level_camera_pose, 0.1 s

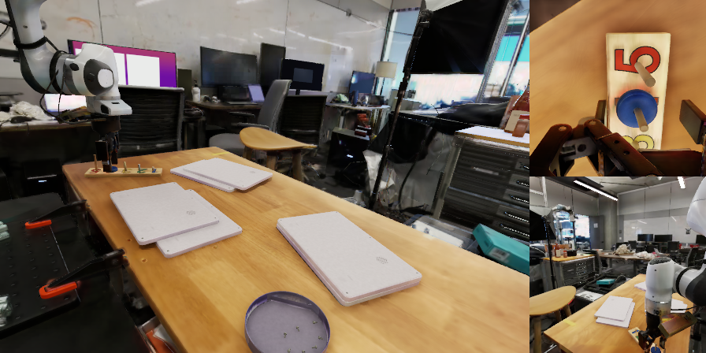R -461 307 830, -1 100 0, -23 0 97, 67. Camera 333, 3 34 94, 100 -8 0
R385577457499600500477500597067

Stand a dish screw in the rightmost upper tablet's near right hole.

R385572457499600500477500597067
